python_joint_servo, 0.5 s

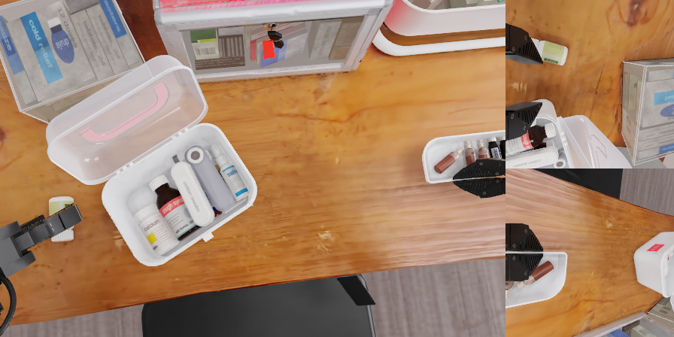R joints 41 -52 -28 -99 -9 -23 77, 278 -363 86, 13 65 -75, 98 0 17, 2. L joints 76 66 55 -144 125 30 46, 285 283 133, 36 -20 -91, 18 -94 28, 53. Camera 197 -3 840, 18 -2 -98, -12 -99 0
right.servo_j([0.714, -0.908, -0.486, -1.729, -0.156, -0.397, 1.343])
right.gripper.move(0.002)
left.servo_j([1.325, 1.147, 0.962, -2.520, 2.178, 0.530, 0.797])
left.gripper.move(0.053)

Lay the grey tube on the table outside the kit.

right.gripper.move(0.000)
left.servo_j([1.375, 1.918, 0.742, -2.735, 2.248, -0.520, 1.194])
left.gripper.move(0.040)
